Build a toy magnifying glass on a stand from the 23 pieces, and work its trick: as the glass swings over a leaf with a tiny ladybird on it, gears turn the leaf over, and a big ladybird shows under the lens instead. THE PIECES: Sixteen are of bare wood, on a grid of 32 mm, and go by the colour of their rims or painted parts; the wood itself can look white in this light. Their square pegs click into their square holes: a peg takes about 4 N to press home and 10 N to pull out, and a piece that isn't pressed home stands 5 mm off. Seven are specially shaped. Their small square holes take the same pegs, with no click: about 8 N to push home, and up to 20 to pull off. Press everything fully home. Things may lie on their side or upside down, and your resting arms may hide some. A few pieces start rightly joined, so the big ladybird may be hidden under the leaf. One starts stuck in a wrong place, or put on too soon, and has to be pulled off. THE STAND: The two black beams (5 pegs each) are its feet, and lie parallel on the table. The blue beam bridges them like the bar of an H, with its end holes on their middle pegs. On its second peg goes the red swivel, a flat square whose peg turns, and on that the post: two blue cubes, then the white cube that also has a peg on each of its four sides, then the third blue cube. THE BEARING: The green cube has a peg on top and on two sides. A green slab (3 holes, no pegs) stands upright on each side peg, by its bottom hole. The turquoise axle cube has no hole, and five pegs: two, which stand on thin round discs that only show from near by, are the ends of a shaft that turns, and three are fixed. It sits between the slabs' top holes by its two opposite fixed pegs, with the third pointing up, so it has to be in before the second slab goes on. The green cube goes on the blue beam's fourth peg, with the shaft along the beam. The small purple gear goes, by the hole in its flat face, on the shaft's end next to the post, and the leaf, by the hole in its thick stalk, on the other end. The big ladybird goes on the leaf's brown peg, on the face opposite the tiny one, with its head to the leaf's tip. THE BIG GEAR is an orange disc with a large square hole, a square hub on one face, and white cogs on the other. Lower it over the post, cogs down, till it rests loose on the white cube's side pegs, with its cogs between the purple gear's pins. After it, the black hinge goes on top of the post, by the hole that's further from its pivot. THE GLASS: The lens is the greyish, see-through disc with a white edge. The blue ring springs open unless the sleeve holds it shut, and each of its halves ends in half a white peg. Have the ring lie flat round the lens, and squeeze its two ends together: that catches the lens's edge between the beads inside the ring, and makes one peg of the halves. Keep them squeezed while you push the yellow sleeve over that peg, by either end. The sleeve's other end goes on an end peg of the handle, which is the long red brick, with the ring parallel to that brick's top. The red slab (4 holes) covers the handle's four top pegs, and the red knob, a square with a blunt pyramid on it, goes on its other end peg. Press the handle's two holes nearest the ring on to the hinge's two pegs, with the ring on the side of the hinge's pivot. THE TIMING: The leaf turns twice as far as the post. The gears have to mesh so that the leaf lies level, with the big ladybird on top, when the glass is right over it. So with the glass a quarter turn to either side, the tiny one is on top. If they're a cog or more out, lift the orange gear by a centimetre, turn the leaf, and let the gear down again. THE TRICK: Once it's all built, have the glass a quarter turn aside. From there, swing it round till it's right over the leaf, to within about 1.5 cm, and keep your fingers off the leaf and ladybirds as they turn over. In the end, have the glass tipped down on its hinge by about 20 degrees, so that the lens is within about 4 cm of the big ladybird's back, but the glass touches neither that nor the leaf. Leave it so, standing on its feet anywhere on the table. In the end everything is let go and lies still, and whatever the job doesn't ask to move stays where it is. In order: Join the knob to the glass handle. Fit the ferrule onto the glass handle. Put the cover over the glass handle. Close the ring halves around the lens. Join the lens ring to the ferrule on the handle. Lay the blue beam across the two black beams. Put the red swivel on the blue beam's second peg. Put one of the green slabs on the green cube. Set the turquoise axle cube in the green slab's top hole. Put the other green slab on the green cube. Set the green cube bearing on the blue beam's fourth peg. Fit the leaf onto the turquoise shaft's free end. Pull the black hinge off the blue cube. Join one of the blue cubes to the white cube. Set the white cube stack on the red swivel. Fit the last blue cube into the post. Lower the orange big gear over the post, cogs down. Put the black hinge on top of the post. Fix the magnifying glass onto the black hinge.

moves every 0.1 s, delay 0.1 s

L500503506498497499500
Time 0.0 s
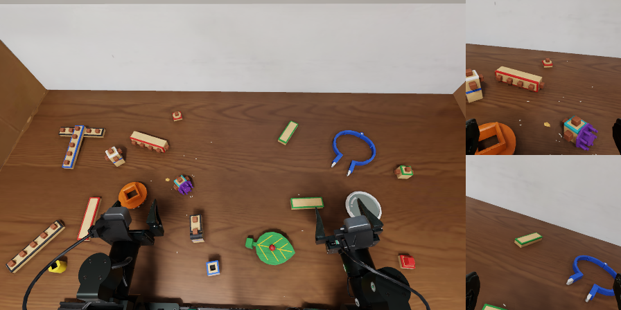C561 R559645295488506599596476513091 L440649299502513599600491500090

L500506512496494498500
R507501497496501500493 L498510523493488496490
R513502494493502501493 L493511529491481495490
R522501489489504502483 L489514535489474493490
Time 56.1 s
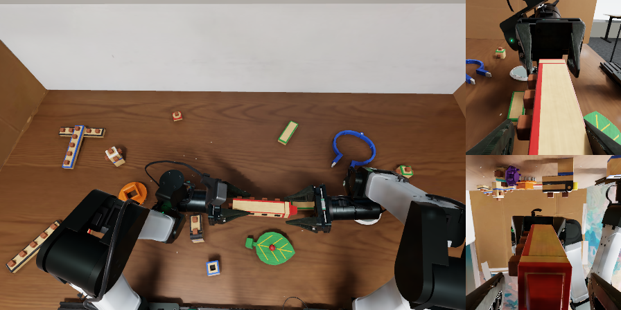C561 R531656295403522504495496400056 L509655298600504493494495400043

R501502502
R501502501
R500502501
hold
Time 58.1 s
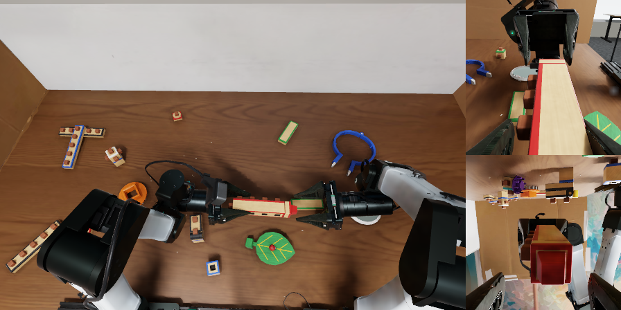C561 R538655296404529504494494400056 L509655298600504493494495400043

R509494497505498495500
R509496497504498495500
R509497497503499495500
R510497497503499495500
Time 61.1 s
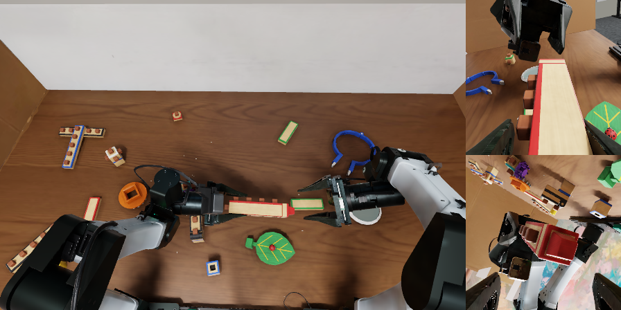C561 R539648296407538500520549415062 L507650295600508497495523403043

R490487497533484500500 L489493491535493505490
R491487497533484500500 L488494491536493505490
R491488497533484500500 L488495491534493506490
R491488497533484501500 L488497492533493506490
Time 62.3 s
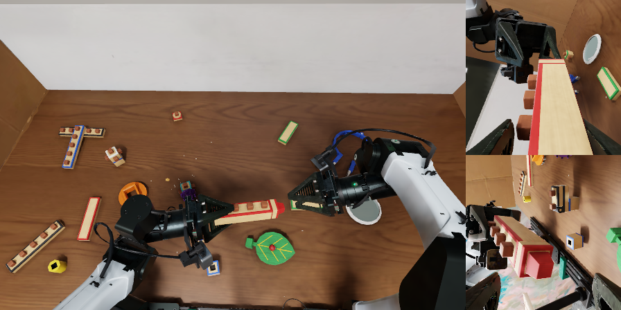C561 R532640295409541494541591500062 L499637286598507518498597474043

R490490496533483503500 L490503494525493506490
R491490496533483503500 L490505496521493505490
R491491496533483503500 L492507498516494504490
R491490497534483503500 L493509499511494504490
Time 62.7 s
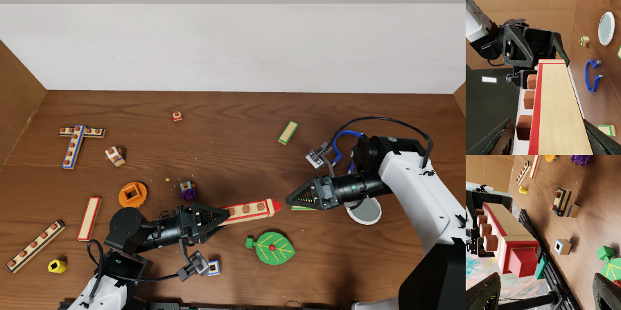C561 R530638295409542492538588529062 L497634284597504522496600501043

R490490497534482503500 L494508500506495503490
R490491498535482503500 L495509500502495502490
R491492497535482504500 L496512501499496501490
R491492497534483504500 L496512501497496501490
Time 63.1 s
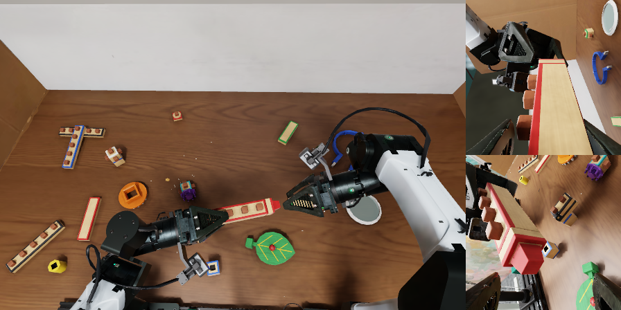C561 R528636294410543490528573562062 L496634283597502524494599513043

R491492497534483504500 L496512501497496501490
R490492497534482504500 L496512501497496501490
R490492497533482504500 L496512501496496501490
R491493497533482505500 L496512501496496501490
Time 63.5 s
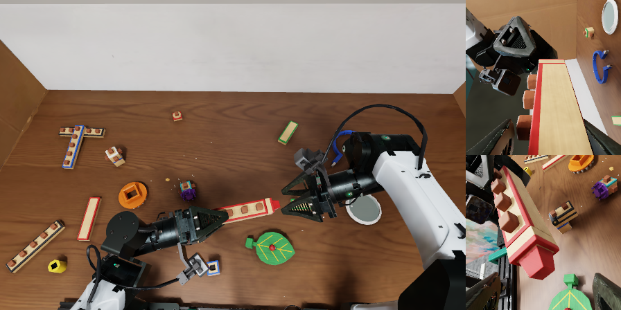C561 R526635293411544488514551585062 L496634283597502525494599513043

R491493496533482505500 L496512501496496501490
R491493496534482505500 L496512500496496501490
R490493496533483505500 L496512500496496501490
R491493496532483505500 L496512500497497501490
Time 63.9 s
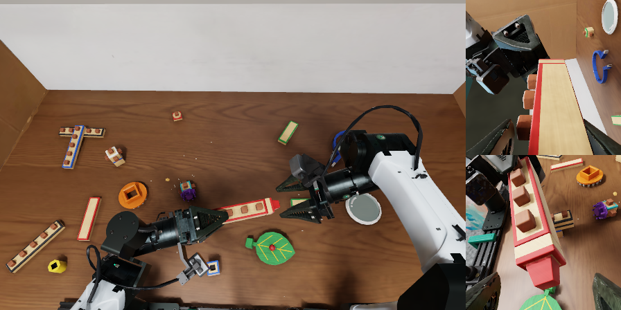C561 R523634292411544487497524597062 L496634283597502525494599513043

R492494496528485505500 L496512501496497501490
R493495497526486504500 L496513501496497501490
R494498498519489504500 L498511501496497501490
R496500499514492503500 L499510501497498501490
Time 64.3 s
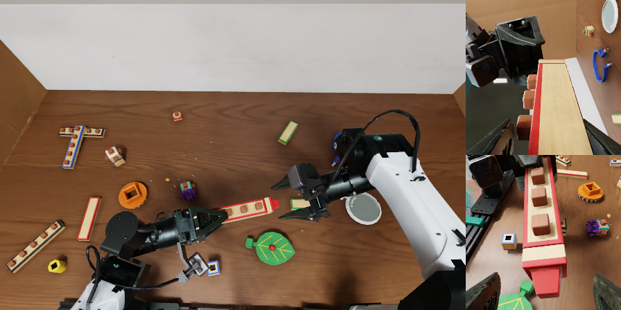C561 R522633291412545486484499599062 L496634284597502525494599513043

R497500500509495502500 L499509501497498501490
R497500500505496502500 L498509501497498501490
R497500499503497501500 L498507500497497500490
R497500500 L498507500497498500490
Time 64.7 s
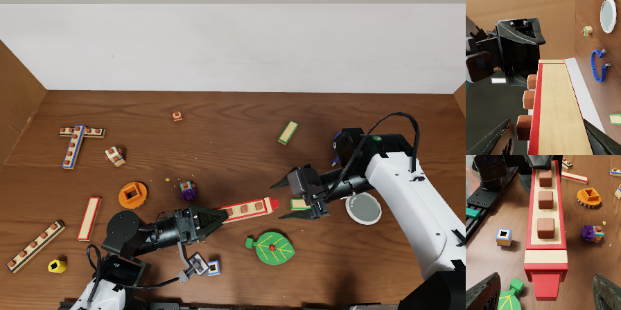C561 R522633292412545486479490597062 L496634284597503525494599513043

R497500500 L498508500497498500490
R496500500 L498508500497498500490
R496500500 L498508500497497501490
R496499499 L498508500497497501490
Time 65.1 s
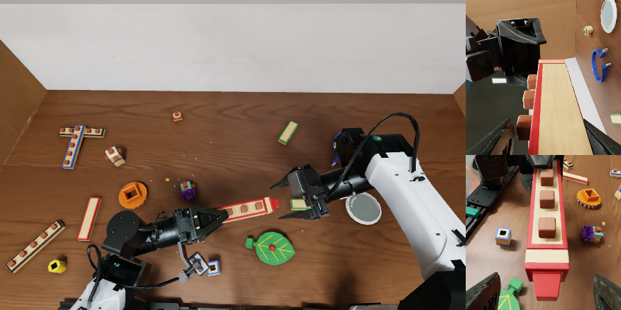C561 R522634291412545486479489597062 L496634284597503525494599513043

R497499499 L498507500497498500490
R497499499 L498506500498497500490
R497500500 L498507500498498500490
R497500500 L498507500497498500490
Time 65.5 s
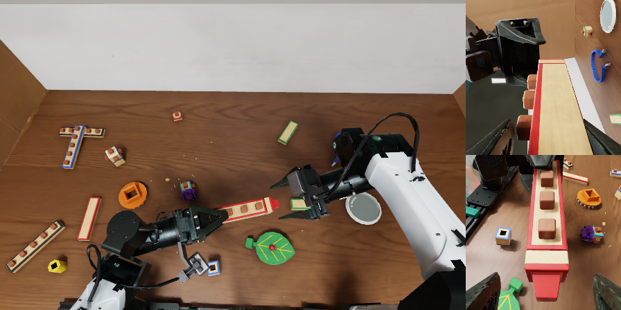C561 R522634291412545486479489597062 L496634284597503525494599513043

R497499500 L498507500497498500490
R497500500 L498508500497498500490
R497500500 L498508500497497501490
R497499500 L498508500497497501490
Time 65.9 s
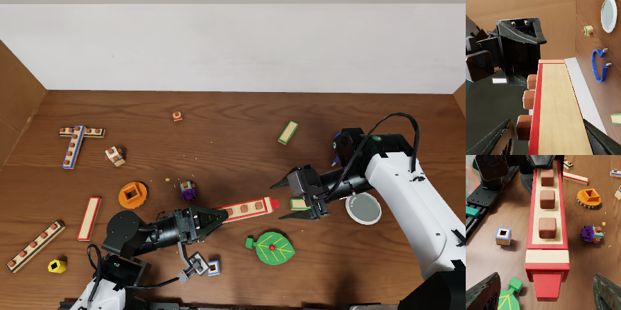C561 R522634291412545486479489597062 L496634284597503525494599513043

R497499500 L498508500497498500490
R497500500 L498506500498498500490
R497500500 L498507500497498500490
R497500500 L498508499497497500490
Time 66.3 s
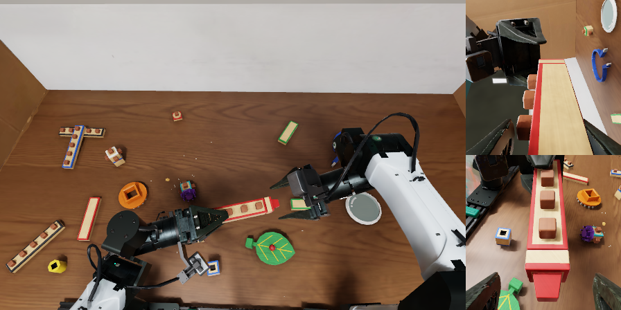C561 R522634291412545486479489597062 L496634284597503525494599514043

R497500500 L498508499497497501490
R491500496 L499505501497499500490
R485501491501500501500 L500502503499500500490
R482502489 L501502503
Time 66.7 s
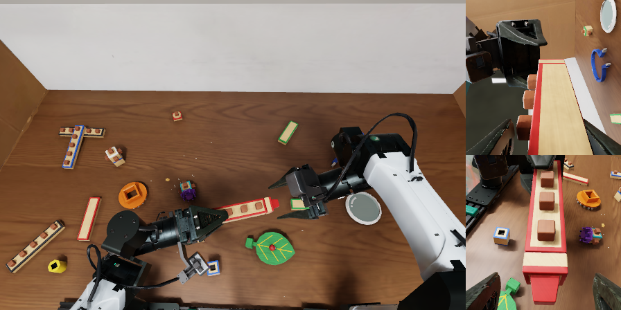C561 R520634292412546486477485596062 L496635284597503525494599513043

R483502485495502501500
R487504488492503501500 L499498500
R489506489491503501500 L499497500
R490506489491502501500 L499497500
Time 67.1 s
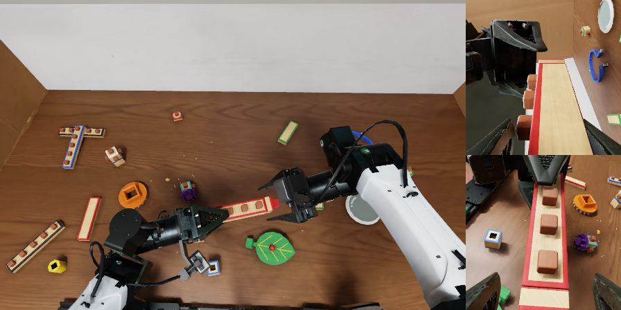C561 R515634291412547488476480595062 L496636285597504525493599512043

R491505489492502501500 L499497500
R494504490493502501500 L499497500
R495503492493502501500 L499496500
R494504495494502501500 L499496499
